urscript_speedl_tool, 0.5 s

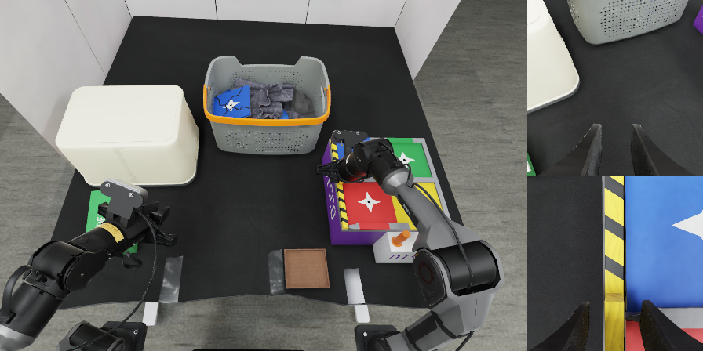R 223 711 408, -2 95 31, 100 2 0, 35. L -201 589 253, 31 65 69, 91 0 -41, 20. Camera 857, 2 87 50, 100 -2 0

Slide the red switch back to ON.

speedl(in_tool([0.006, 0.008, -0.048, 0.02, 0.01, 0.01]), a=5) # right
rq_move(178) # right
speedl(in_tool([0.000, 0.000, 0.000, 0.00, 0.00, 0.00]), a=5) # left
rq_move(204) # left
